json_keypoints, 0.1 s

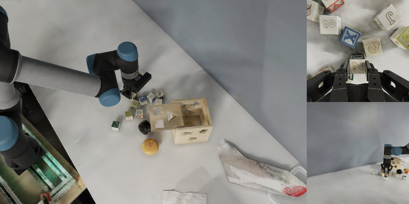R 510 -165 41, 0 1 -100, -100 -10 0, 28. Camera 56 -717 1089, 39 36 -85, 68 -73 0
{"arm": {"points": [510.2, -165.6, 161.4, 533.9, -162.2, 41.3, 485.8, -166.8, 41.4]}}

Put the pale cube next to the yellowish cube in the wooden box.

{"arm": {"points": [510.7, -165.8, 185.2, 526.6, -163.6, 65.2, 494.8, -166.6, 65.2]}}
